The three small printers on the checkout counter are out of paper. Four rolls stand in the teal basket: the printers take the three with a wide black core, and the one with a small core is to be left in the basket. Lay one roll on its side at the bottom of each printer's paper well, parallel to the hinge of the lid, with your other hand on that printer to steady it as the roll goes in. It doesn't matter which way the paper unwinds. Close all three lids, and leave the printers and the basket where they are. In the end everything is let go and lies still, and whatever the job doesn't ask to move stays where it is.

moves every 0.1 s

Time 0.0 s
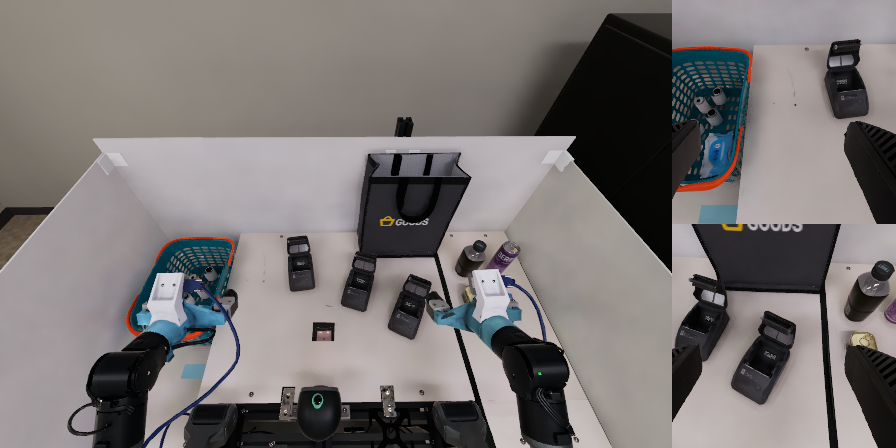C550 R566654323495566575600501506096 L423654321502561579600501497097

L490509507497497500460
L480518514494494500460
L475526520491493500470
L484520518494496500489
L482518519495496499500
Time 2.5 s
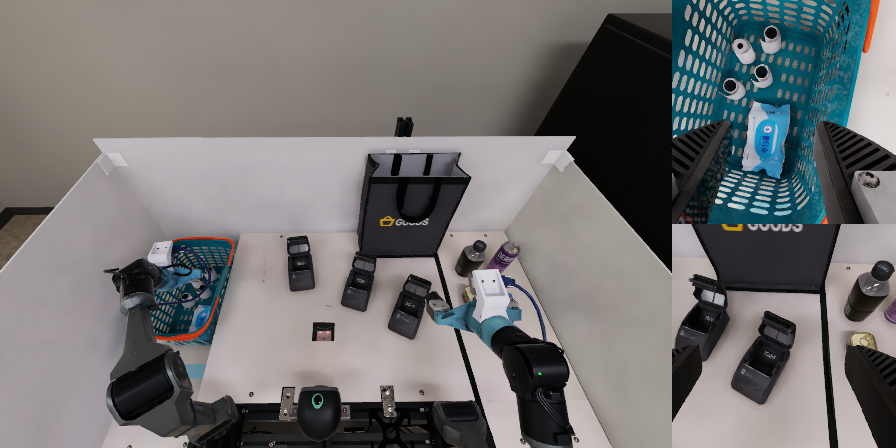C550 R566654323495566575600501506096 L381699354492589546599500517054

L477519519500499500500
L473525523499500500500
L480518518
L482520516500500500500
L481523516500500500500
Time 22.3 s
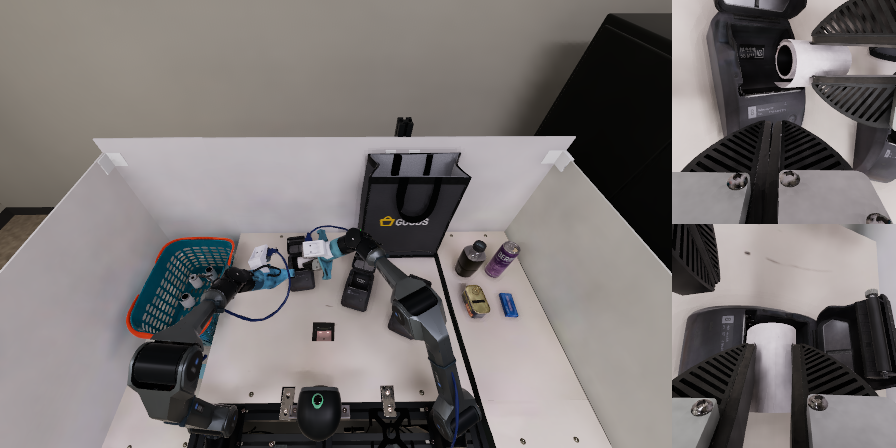C550 R468711381432572514486469594022 L460713367548572551586450490000

R500498503 L496501505501499503500
R500497503 L496500504
R500498503 L497501504
R500498503 L497500504
R500498503 L496500504
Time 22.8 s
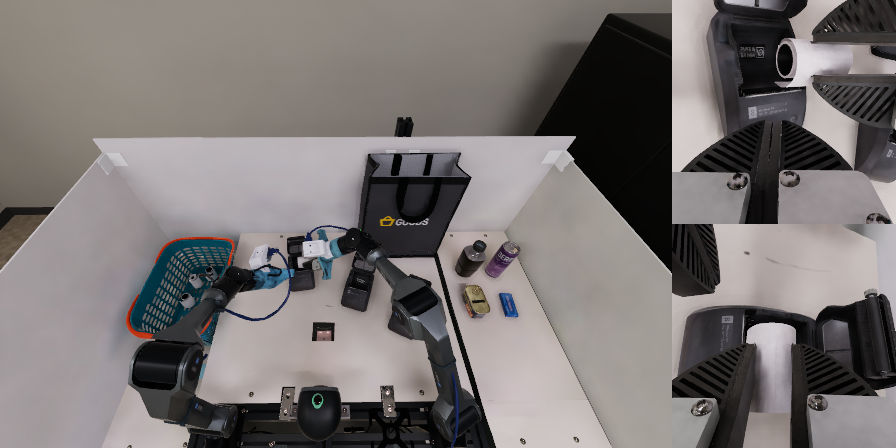C550 R468711381432572514486468594022 L461713367548572550586450490000

R500498503 L496500505
R500498503 L496500505
R500498503 L496500505
R500498502 L496501504
R500498502 L496501504
R500498502 L497500503
R500498502 L497500503
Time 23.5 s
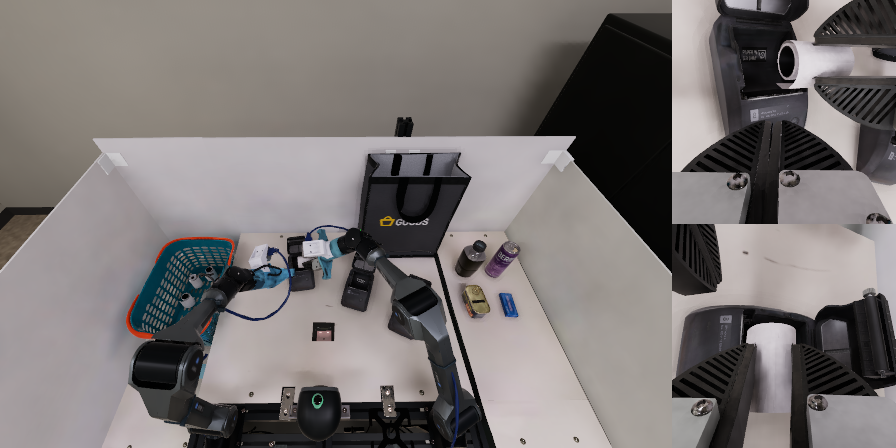C550 R468711382432571514486468594022 L460713367547572551587451490000

R500498502 L497501502
R500498502 L498500502
R500498502 L498500502
R500499501 L498500502
L498500502
L498501502
L498500502
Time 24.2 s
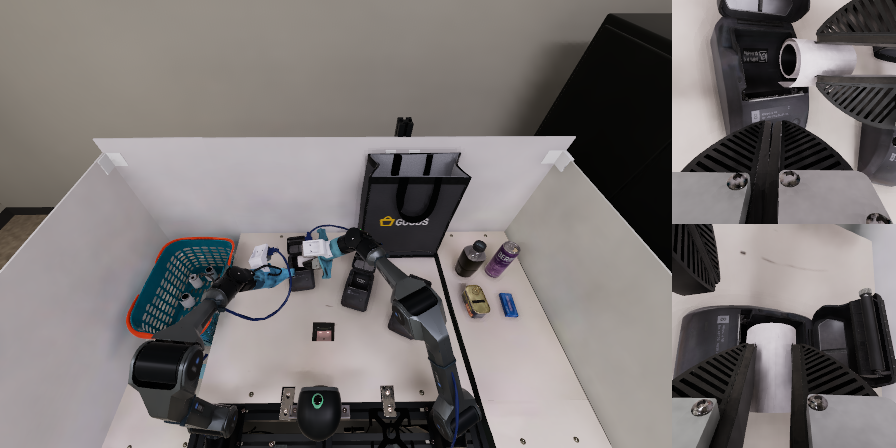C550 R468711382432571515487468594022 L460713368546572551587451490000

L498500502
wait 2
R497501501500499497490 L503508506
R494503502500497494490 L508516512
R493504502500497492490 L510519513
R494508500499496491490 L510518513
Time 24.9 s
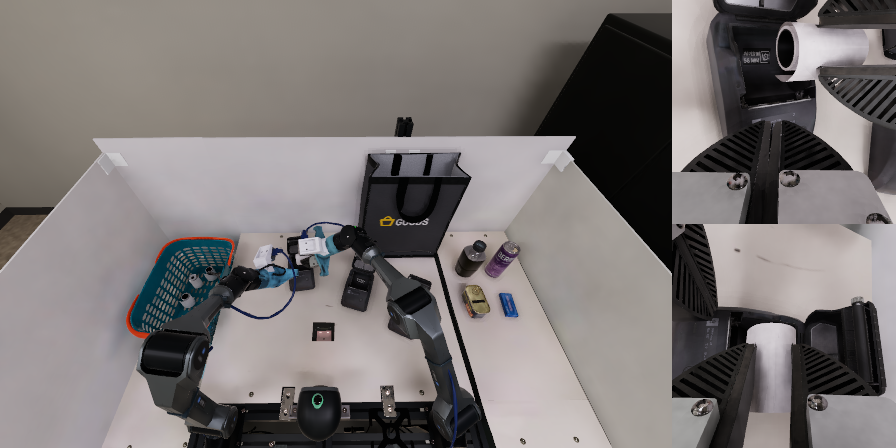C550 R466711384435574515483467593022 L462719370546573551587452490000

R494509500499497491490 L505515508
R495509500499498491490 L502513504
R495508500500499491490 L498512499
R495508500501500492490 L496514494
R497511500500500494490 L496511494
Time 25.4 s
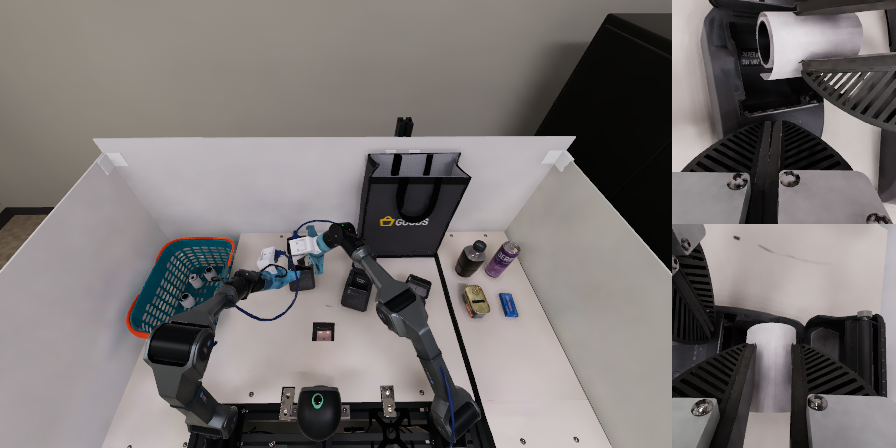C550 R463713385443581515478467592022 L463722372546571553587452488000

R499514501499500496490 L497509495
R499515501 L497509495
R499514501 L497509495
R498510500 L497509495
R497508498 L497509495
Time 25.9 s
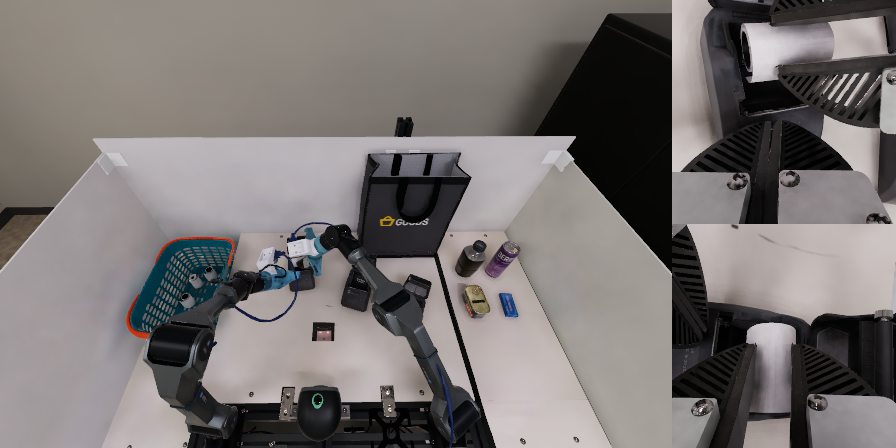C550 R461717386445582515478468592022 L463722372547571553587452488000

R496506498499499503490 L496509495
R495507499498499506490 L496509495
R497509500497500510490 L496509495
R498509499496500513490 L497509495
R499507499497500513490 L497509495
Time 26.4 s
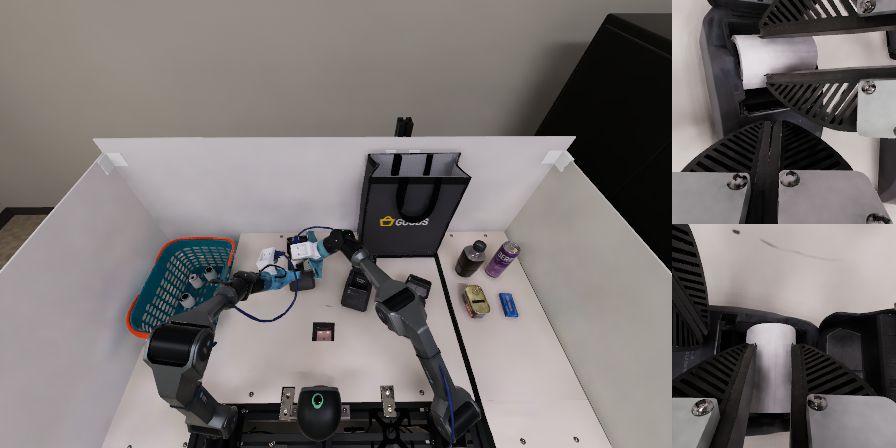C550 R461720386437576514481468593022 L463722372547571553587452488000

R500503500498500512490 L498508496
R500502499498500507490 L498508496
R500502498498499504490 L498508495
R501502498 L497508496
R501502498 L497508496
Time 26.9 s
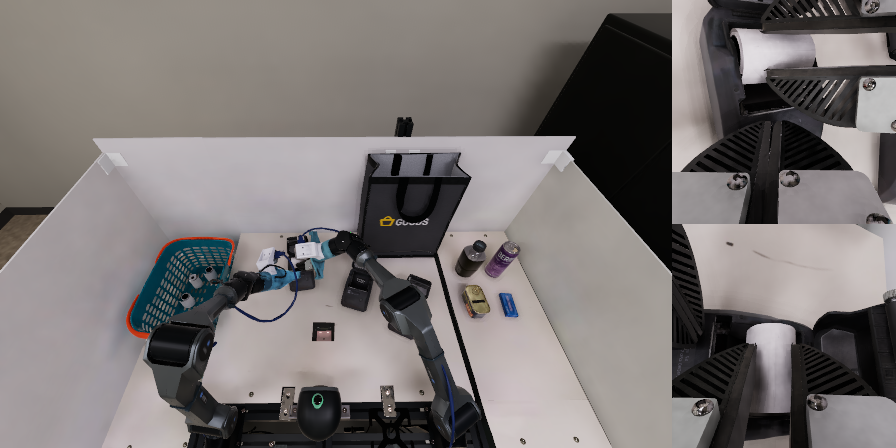C550 R461720386431571514484467593022 L463722372547571553587452488000

R500502497 L497508496
R500503497 L498508495
R500503497 L498508496
R500502497 L498508496
R500502497 L497508495
R500503497 L497508495
R500503497 L498508496
R500502497 L498508495
R500502497 L498508495
R500502497 L497508496
R500502497 L497508496
R500502497 L498508496
R500503497 L498508495
R500502498 L497508495
R500502497 L497508496
R500502497 L498508495
R500502497 L498508495
R500502497 L498508496
R500502497 L497508496
R500503497 L497508496
R500502498 L498508495
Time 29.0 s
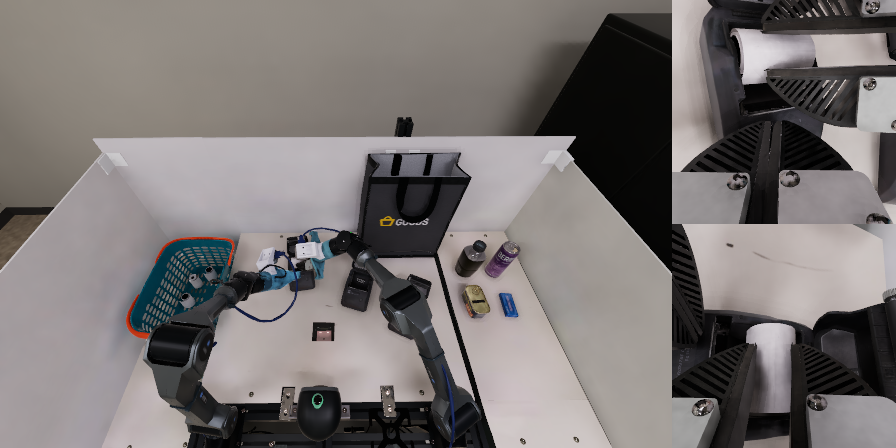C550 R461720386430570513485467593022 L463722372547571553587452488000

R500502498 L498508496
R500502498 L498508496
R500502498499500500514 L497508496
R500502498499500500512 L497508496
R500502498499500499509 L498508495
R501505497 L498508495
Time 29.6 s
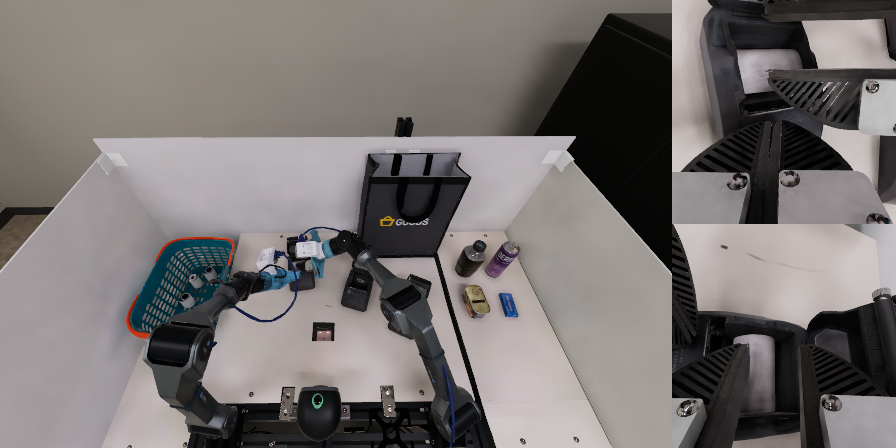C550 R461719387430570515486466593032 L463722372547571553587452488000

R501504497 L498508495
R501504497 L497508496
R501504497 L497508496
R501504497 L497508495
R501504497 L498508495
R501504497 L498508496
R501504497 L498508496
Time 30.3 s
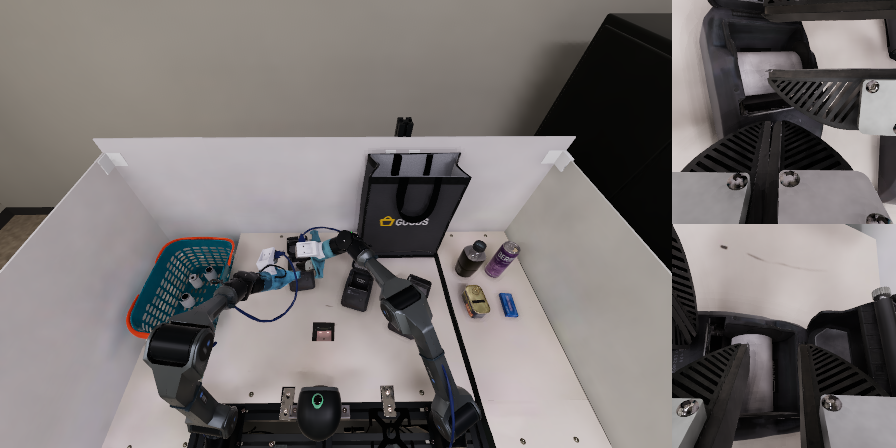C550 R461719387430570515486467593032 L463722372547571553587452488000

R501504497 L497508495
R500504497 L497508496
R500504497 L498508496
R500504497 L498508495
R500504497 L498508495
R500504497 L497508495
R500503497 L497508496
R500503497 L498508496
R500503497 L498508495
R501504497 L498508495
R500504497 L497508496
R500503497 L497508496
R500503497 L498508496
R500503497 L498508495
R500504497 L498508495
R500503497 L497508496
R500503497 L497508496
R501503498 L497508495
R501503498 L498508495
R500503497 L498508495
R510491497501499500500 L490492491501498500500
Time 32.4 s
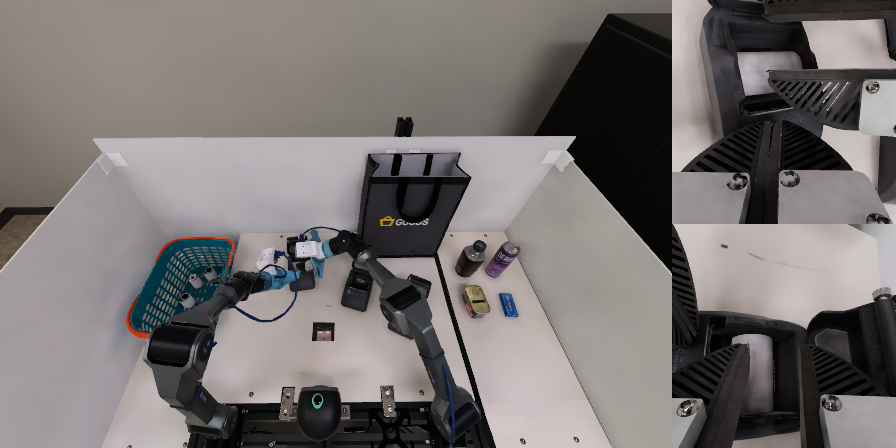C550 R461719387430570515486467593031 L463722371547571553587452488000

R519478496502499500500 L483474486504496500500
R519462497505499501500 L472462483506493501500
R514448502507500503500 L466454485507491501500
R509449514509501504500 L461466487504489502500
R505457522509502504500 L458479488500488503500
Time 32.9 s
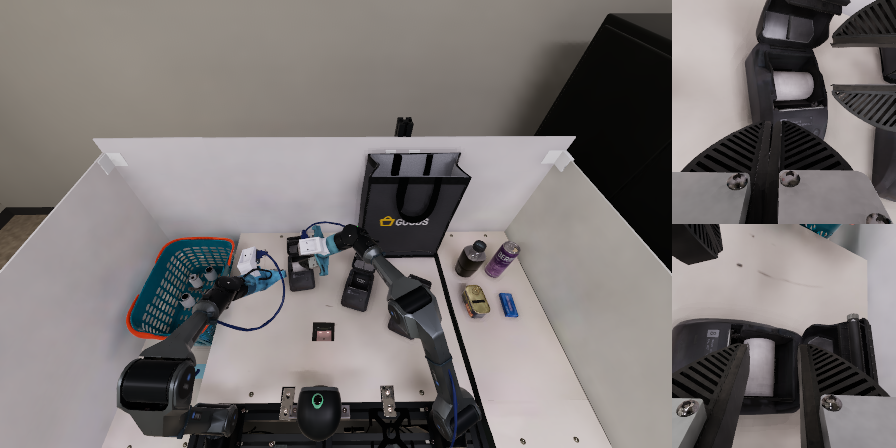C550 R464707384429569514482463591032 L450709367538568563589455495000

R503466526508502503500 L458489488497488503500
R502481528505503502530 L458493488495487504500
R502495528503503502530 L457494488495487504500
R502503527501503501517 L458493489496486504500
R502511523501503501500 L456491491497486505500
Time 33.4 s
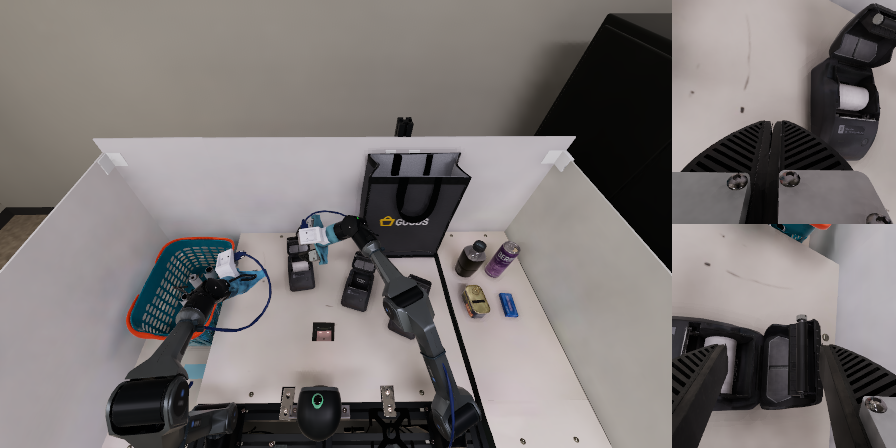C550 R464704392429568517482459589061 L433708363522574564591461515000

R502515519501503501500 L455490492497485505500
R501515517502502502500 L457490493497486505500
R500514517503502503500 L457491494498485505540
R500518517502503503500 L456492494498485505540
R500523517501503502500 L456493495498485505540
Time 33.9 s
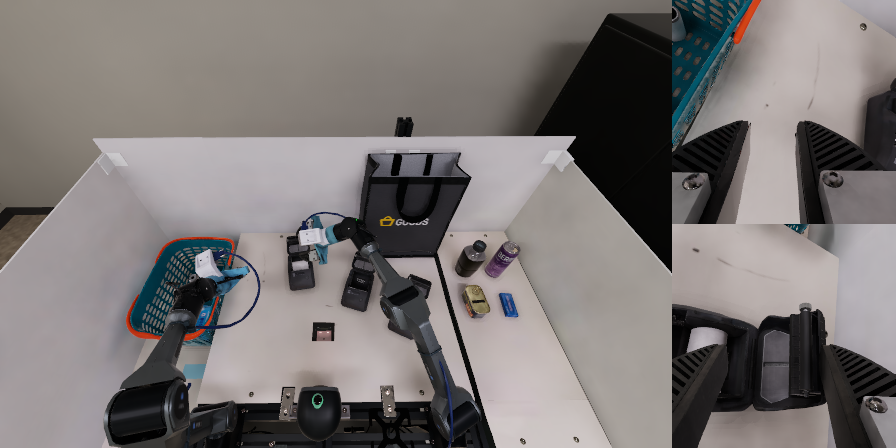C550 R463708396428567519482456588061 L415706362503577563589469534036

R502523511499503501500 L454494497498485504523
R504521506498503500500 L453495498498484504510
R505521501497503499500 L452498499497484504500
R505520500496502499500 L467499499497489503500
R505516493495502499500 L467500499497490503500
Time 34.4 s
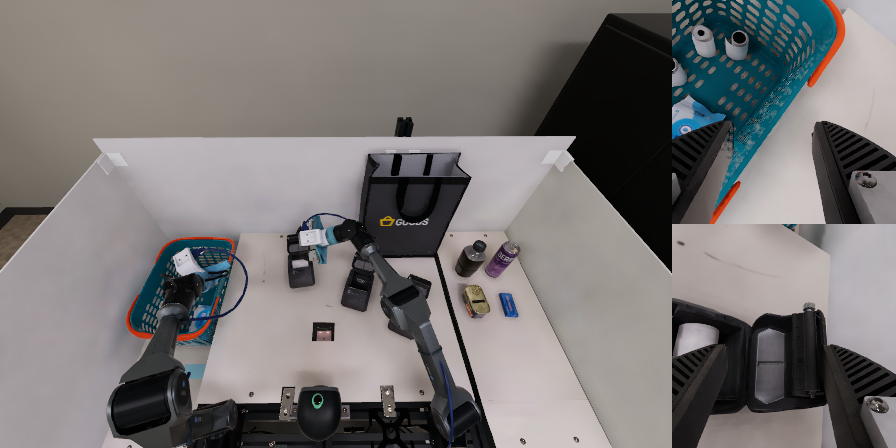C550 R463709397427565522484453587062 L399706362486579560582475552052

R506511487494502498500 L462501499498489503500
R507508482493501498500 L455501500498486503500
R507510488494501498500 L466500499498489503500
R506509486493502498500 L465499500498490503500
R506508483492502498500 L461501500498489503500
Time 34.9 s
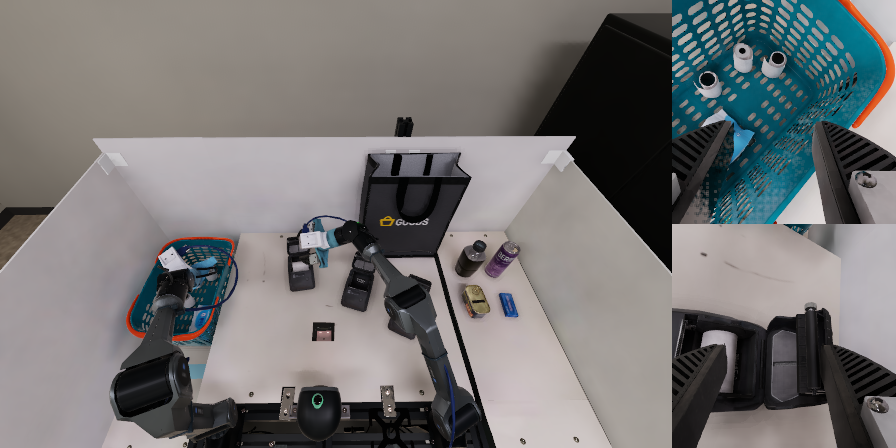C550 R464708392428567519484457589062 L385707364475580555574479564052

R507507478491502498500 L454502500498487503500
R506508483493502499500 L466501499498490503500
R505511481491501498500 L468507499497491502500
R504514479490501498500 L466514500496490502500
R503516475488502498500 L461518500495489502500
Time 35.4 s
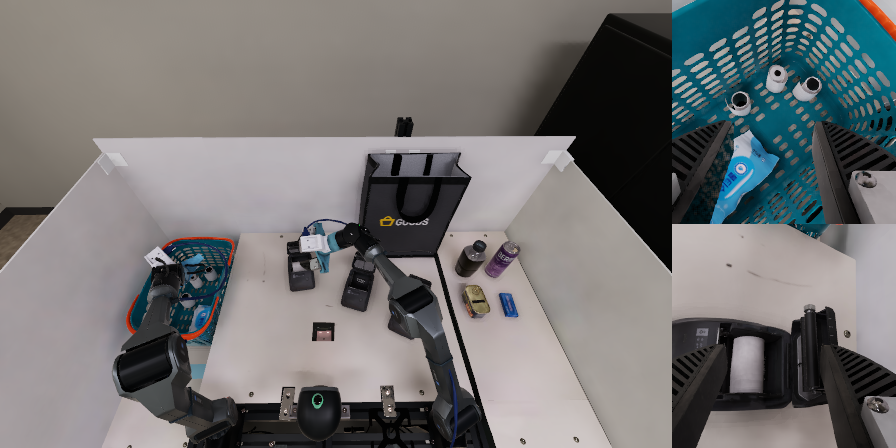C550 R465707385429569515484463592062 L371711365466581548566484574052

R502521473486501497500 L465525501494490501500
R500526473484501496500 L470530501493492501500
R500528475484501496500 L475531501493494500500
R500532479484501496500 L480534501492495499500
R500535485485501496500 L483536501492496499500
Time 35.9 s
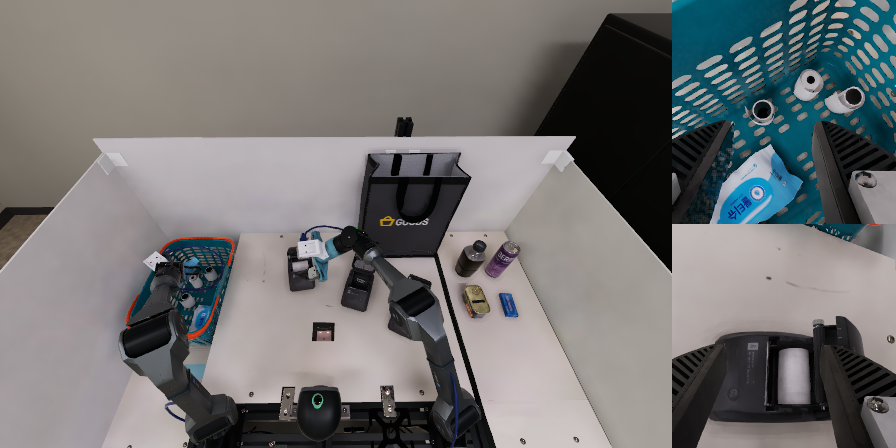C550 R464709374430572503481478596062 L361726367462585536559492580052

R501535492487502496500 L486534501493496499500
R502530500491504497500 L486536500493497499500
R504525509496506498500 L485536501493497499500
R504518516499507500500 L486534501494497499500
R507501516501507500500 L489521500496497500500
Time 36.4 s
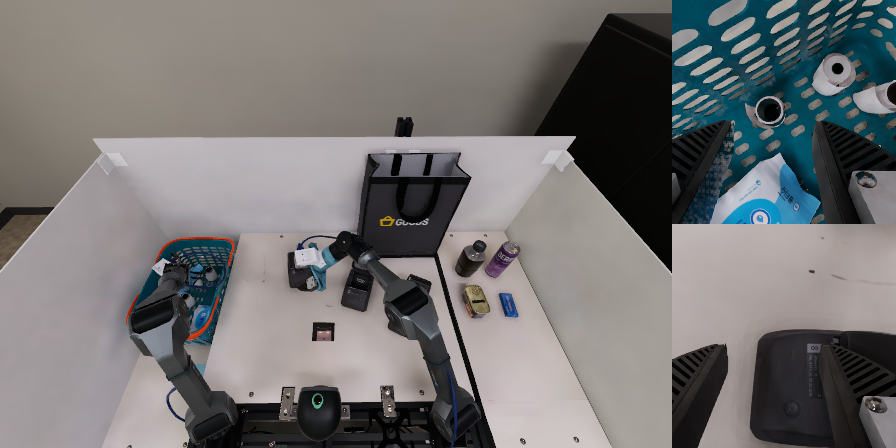C550 R463718368434574492477491597061 L358743368464589526557499582052

R508488517502507501500 L492507499
R507482515503506502500 L493497500
R505476512503504502500 L494494499
R504474510503503503500 L495496498
R504475509503503502500 L496497497
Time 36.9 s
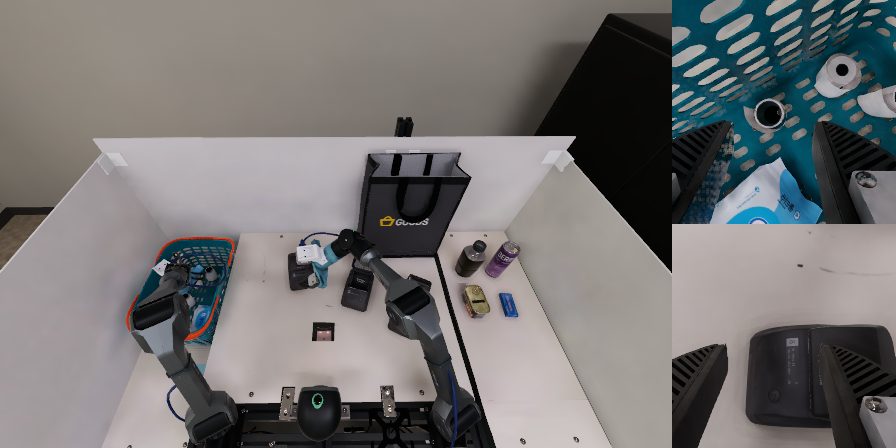C550 R465715370434575494481491598061 L357744368463589525556499583052

R504476508503502502500 L496496497
R503478508503502502500 L496497497
R503478508503502503500 L496497497
R503479508503503503500 L496497497
R504479509503503503500 L496497497
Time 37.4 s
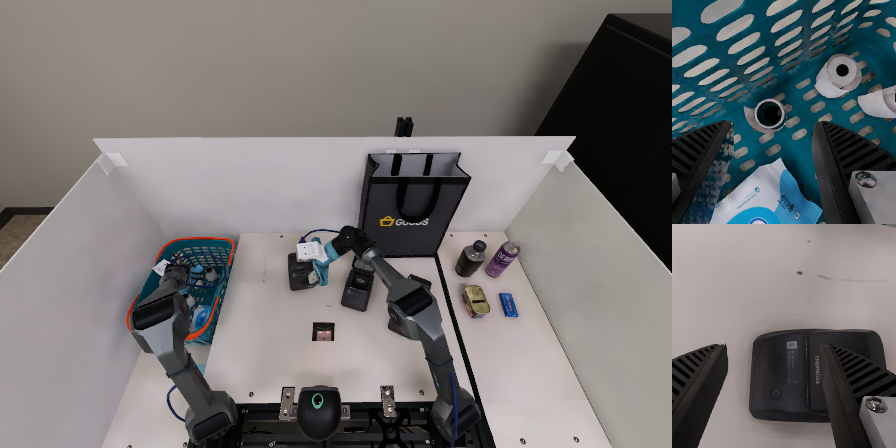C550 R465711369434575494481491598061 L357744368463589525556500583052

R503481509503503502500 L496497497
R503484509503502502500 L496497497
R502486509503502502500 L497497498
R502488509503502502500 L498497500
R502489509503503502500 L498497501
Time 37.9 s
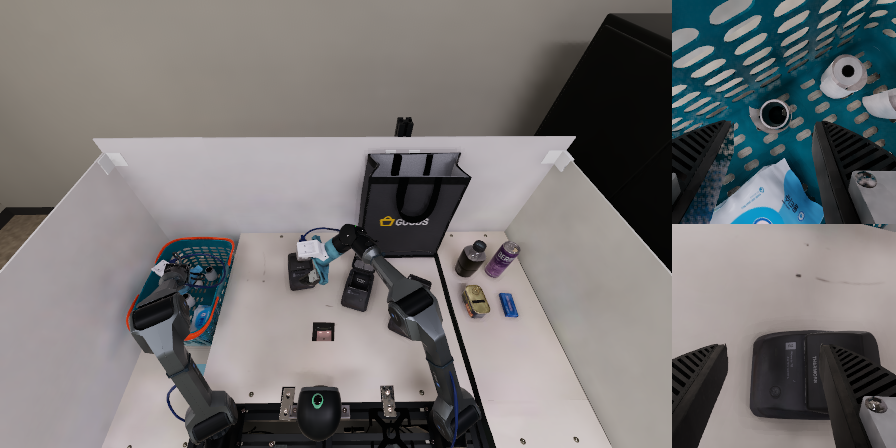C550 R466709369434575494481490598061 L356744368463590524555500583052

R502489509503503503500 L499497501
R501489509503503503500 L499498500
R502490508502502502500
R501490508502502502500 L499498500
R501490508502502503500 L499498500
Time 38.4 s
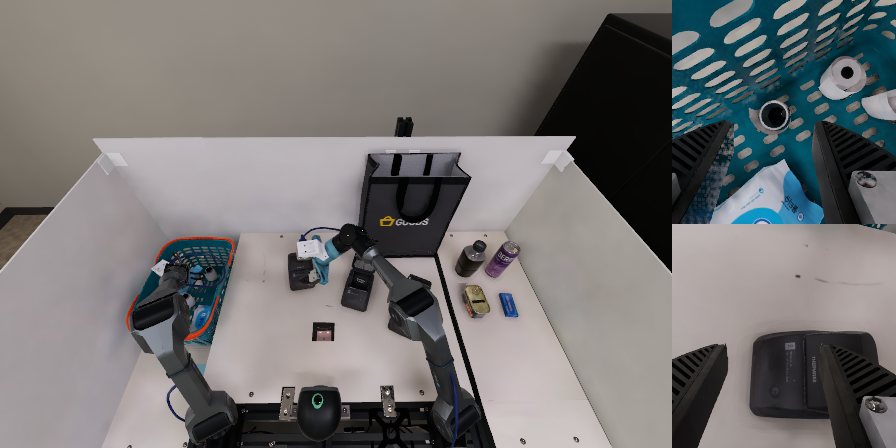C550 R466708369434575495481490598061 L356744368463589524555500583052

R501491509503503503500 L499498500
R502491509502503502500
R502491508502502502500
R501490508502502502500
R501490509503502503500
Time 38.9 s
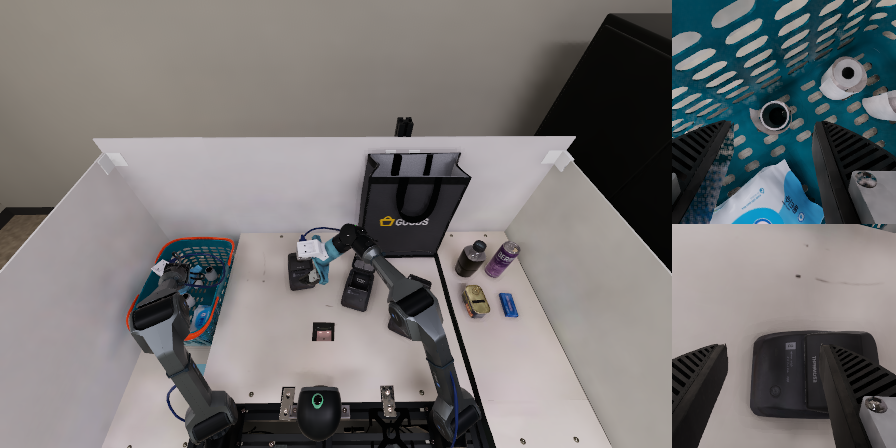C550 R466708369434575495481490598061 L356744368463589524555501583052

R501491509503503503500
R501492509502503502500
R501491508502502502500
R501490509502502503500
R501491509503502503500
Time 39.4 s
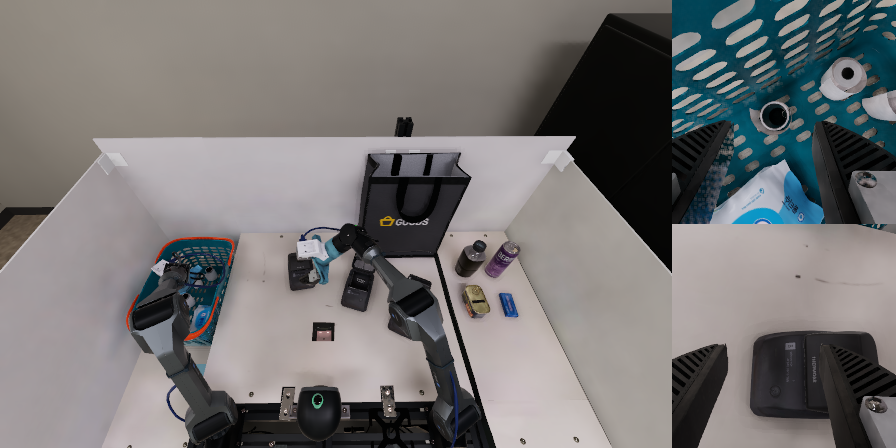C550 R466708369434575495481490598061 L356743368462589524555500583052

R501492509503503502500
R501492509502503502500
R501492508502502502500
R501492508502502502500
R501492508502502502500
R501492508503502502500
R501492509503502503500 L496514501
R501492509502502503500 L492529503
R501492508502502502500 L492529503
R502492508502502502500 L494530504
R501492508502503502500 L495528506
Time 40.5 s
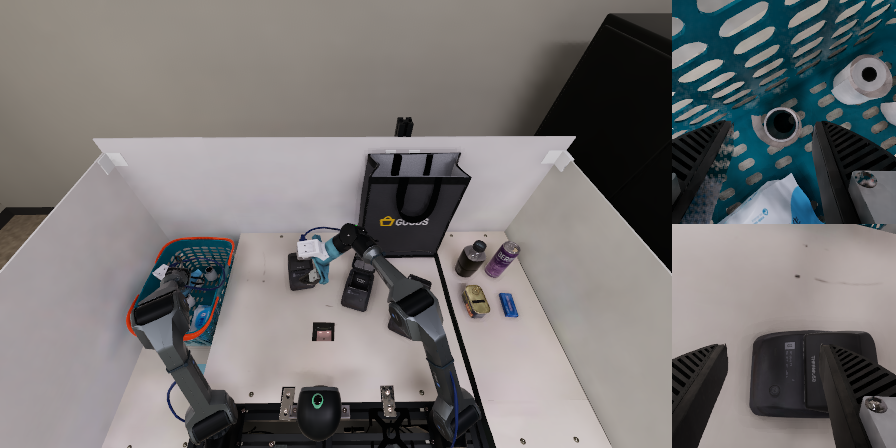C550 R466708369434575495481490598061 L353751367462590523555502584052

R501492508502502502500 L495528508
R501492508502502502500 L495529508
R501492508502502502500 L497520506
R501492509503502503500 L499511505
R501492509503503503500 L500505504502501499460
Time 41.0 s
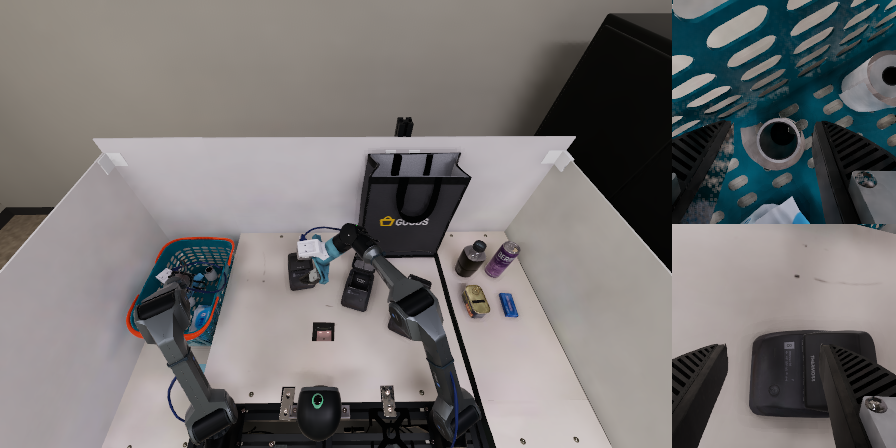C550 R466708370434575495481490598061 L352759368462590523555502584045

R501493507502502502500 L501503504502501499460
R500493506502502502500 L501504504501501500461
R500492506502502502500 L502504503501501499473
R500492507502502502500 L502504503501501499473
R500492507502502502500 L503504503501501499473
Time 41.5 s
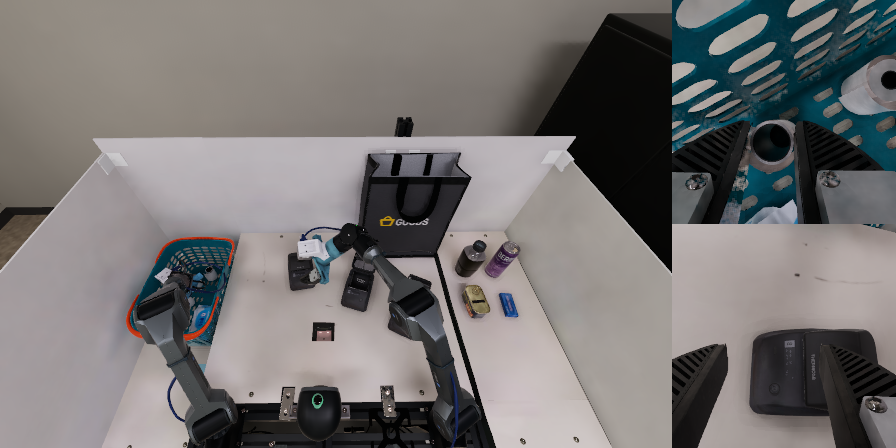C550 R466708370434575495481490598061 L351759369462589524555502583027

R500492506502502502500 L504490502
R500493506502502502500 L506475501
R500493506502502502500 L506473500
R500493506502502502500 L511469497
R500493506502502502500 L515468494501500499490
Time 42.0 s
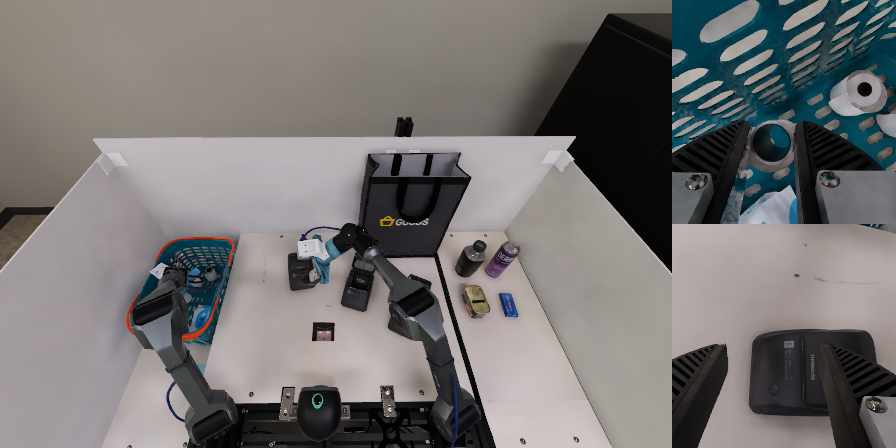C550 R466708370434575495481490598061 L352748368461589525555500584027

R500493506502502502500 L518464491
R500493506502502502500 L518474494
R500495505 L517474495503500498490
R500497503 L516471496505500498490
L516465495506500498490
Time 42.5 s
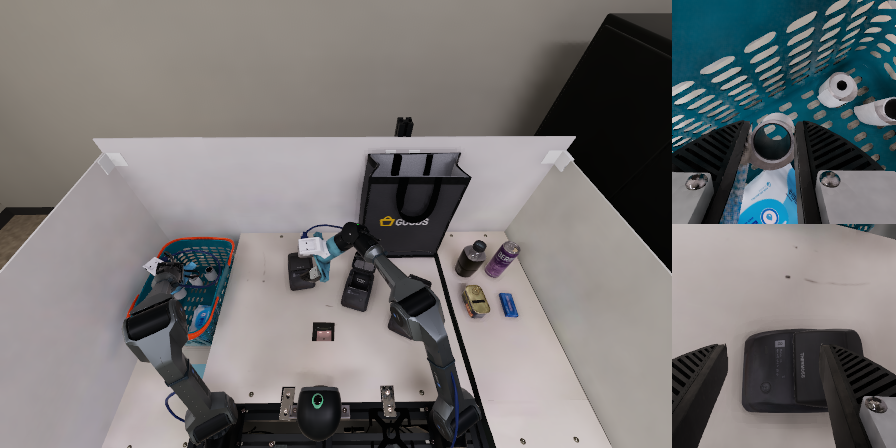C550 R467706371433574498483488598061 L355733366461587529554496584027

L513473498505500498490
L513472498505500498490
L514471497506500498490
L514465496507500498490
L512473498505500499490
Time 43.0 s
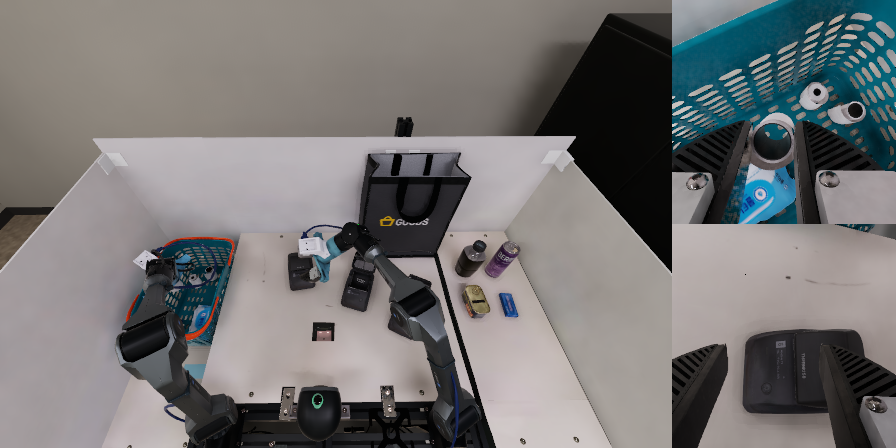C550 R466706371433574498483488598061 L359718365461584537553488584027

L513473498506501499490
L514470497507501498490
L516464497508502498490
L514473498506501498490
L520476498506503497490
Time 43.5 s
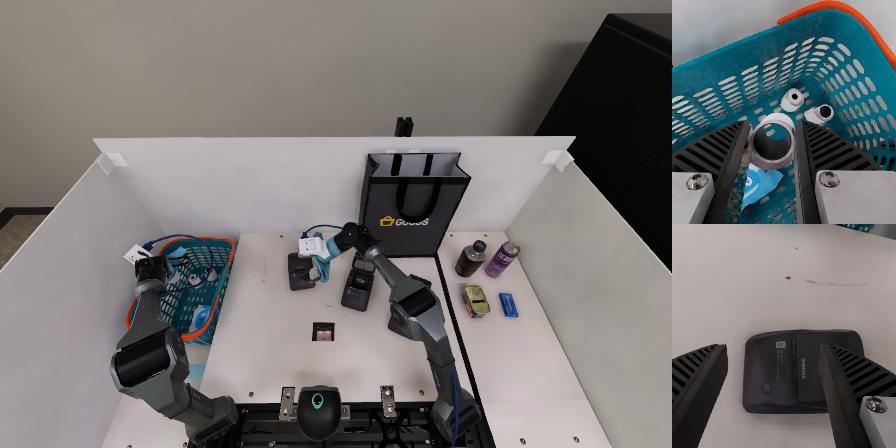C550 R466706371433574498483488598061 L362703364462580545554480582027

L526477497506504496490
L532473497507506495490
L527481498505505495490
L533488499504507494490
L540492499503508493490
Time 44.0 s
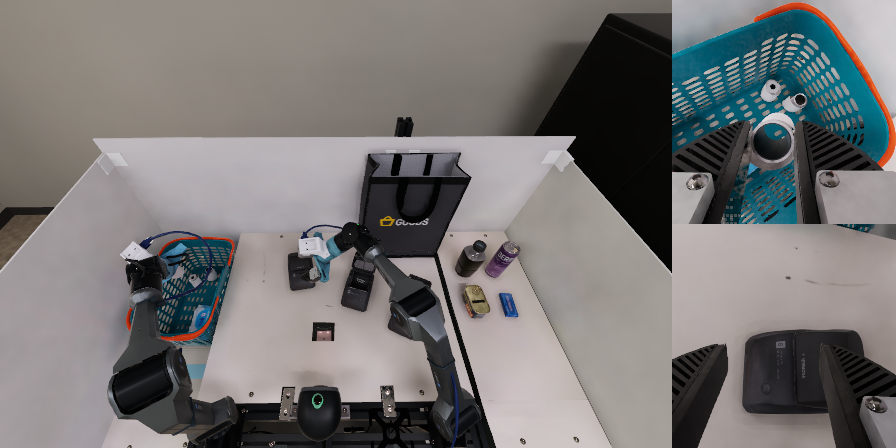C550 R466706371433574498483488598061 L372693361468578554557471577027

L548492498503510491490
L539495499503508493490
L539497499503509493490
L543498499502510492490
L549498498502512491490
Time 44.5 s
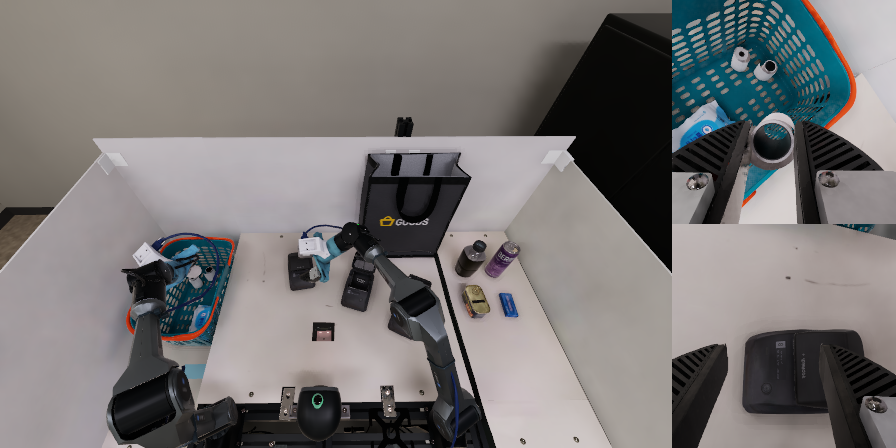C550 R466706371433574498483488598061 L387689359482579559562462569027

L540499499502510492490
R504490492498500504500 L540499499502510492490
R509480485496501508500 L543498498502511492490
R512472480495502511500 L549497497503513491490
R509476485496502510500 L540498498502511492490
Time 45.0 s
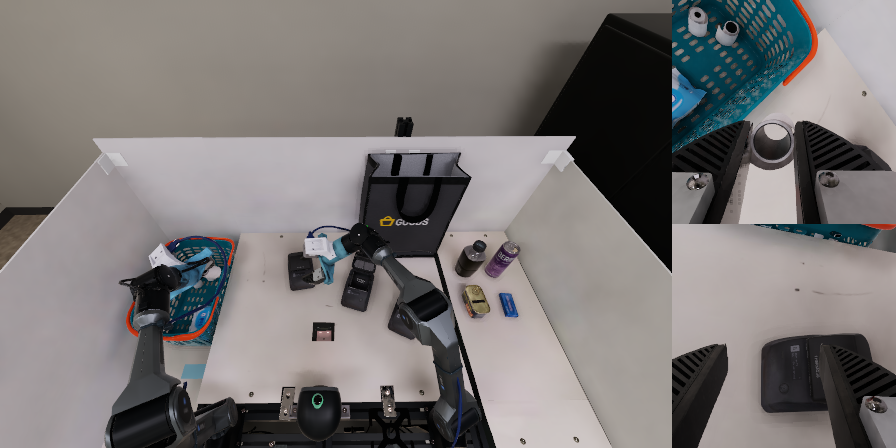C550 R469700366427568496486491599061 L402687357498578563567454558027

R510478484496503510492 L541498498502511492490
R513480482495504510492 L544498498503512492490
R516479479495504511495 L549497497503514491490
R512484485496503508500 L538498498502511492490
R513485484497504508500 L539498498502512492490
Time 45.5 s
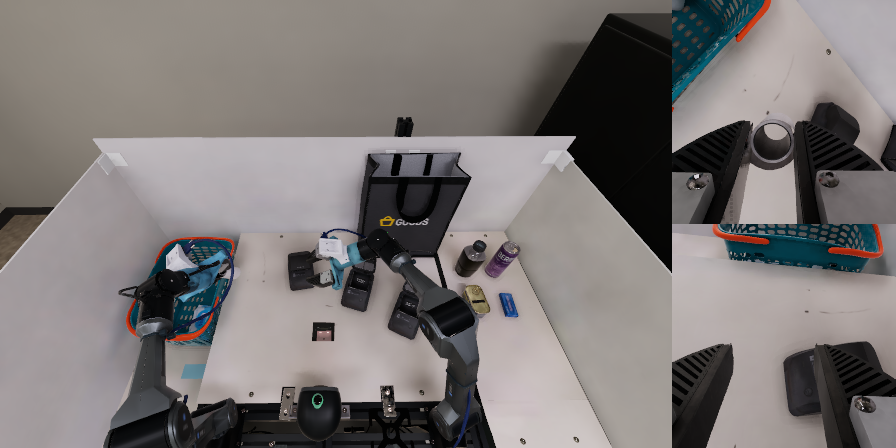C550 R475692359418557497493495600054 L417685355515575564570446547027

R517486481496506509500 L543497497502513491490
R521485478495507510500 L549497496503515490490
R523484477496509511500 L551496495503516489490
R524484476496510511500 L551495495503516489490
R523486477497509510500 L549495495502515489490
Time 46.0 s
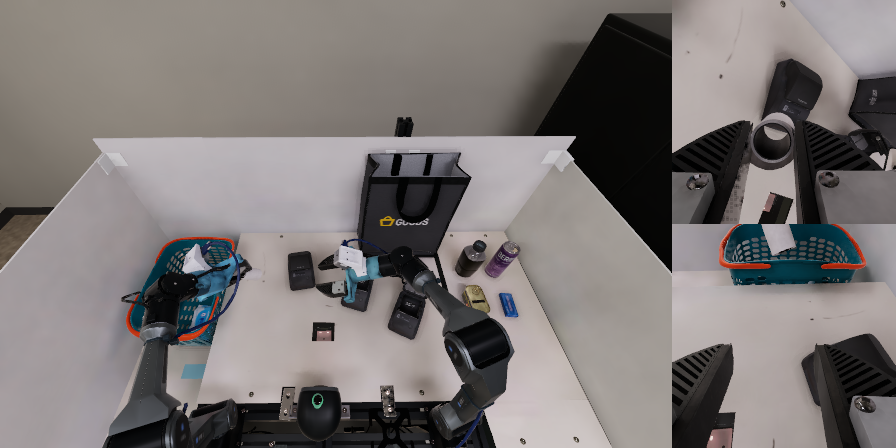C550 R484685350411546506506500600054 L434682352536570562570436531026

R525486476498510510500 L549495495502515489490
R526486475499512511500 L550495495502516489490
R524487477500511510500 L546495495502515489490
R514491486500507507500 L547495494501516488490
R506495495500503503500 L548496494500516488490
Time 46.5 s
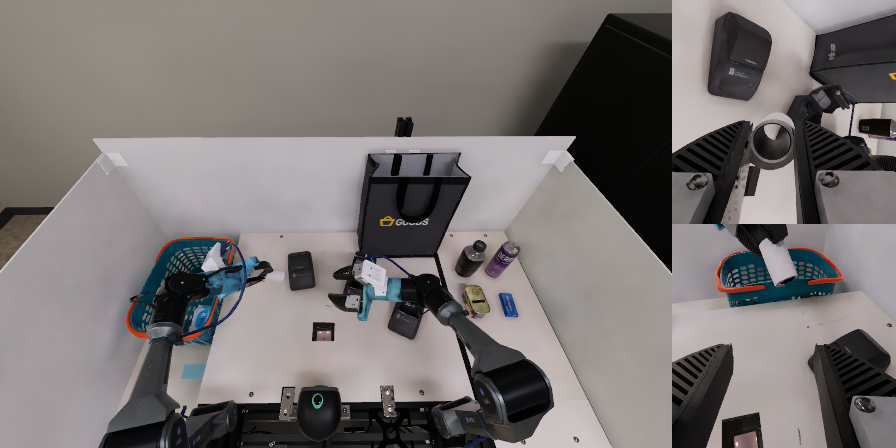C550 R493680341408535519521501598054 L451679349556562555566426515026

R501499499 L544498495500515489490
L544498495499515488490
L543498495499515488490
L541498495499514488490
R499500498 L530499496499510491490
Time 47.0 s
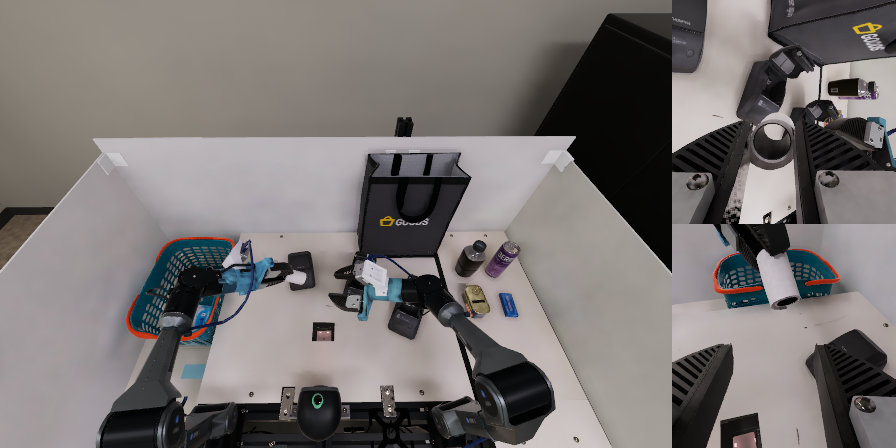C550 R494680341408535520522501598054 L466677347573553544558418504026

L526499496499508492490
L523499497498507493490
L523500497498508493490
L521500497498507494490
L518499498499506494490
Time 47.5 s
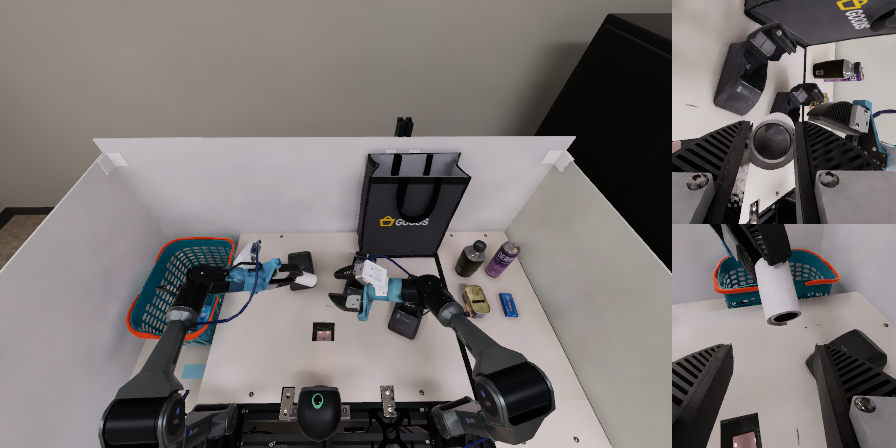C550 R494680341408535520522501598054 L473676346579549537553415500026

L516498499499505495490
L515497499500505495490
L515498499499505495490
L516498498499505495490
L513498499499504495490
